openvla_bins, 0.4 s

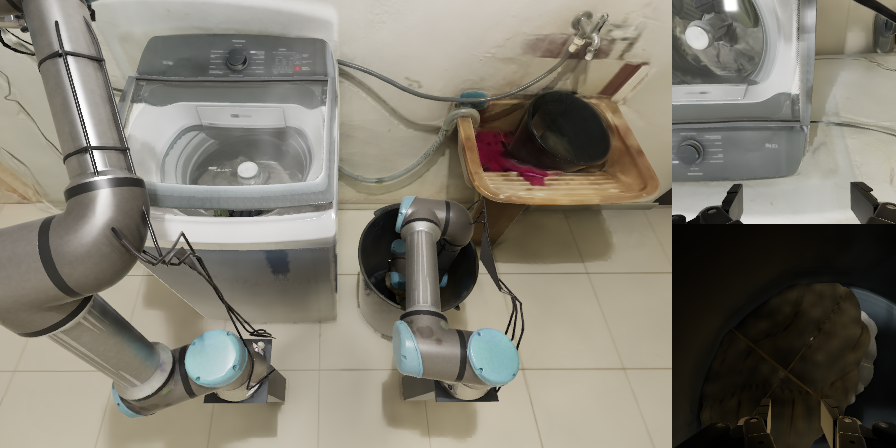R 307 278 1678, 14 60 79, -2 80 -60, 44. L -551 -435 732, 1 -9 100, -100 -2 0, 87. Camera 1681, 1 -49 -87

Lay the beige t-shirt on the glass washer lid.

128 128 128 128 128 128 129 128 128 128 128 128 128 255
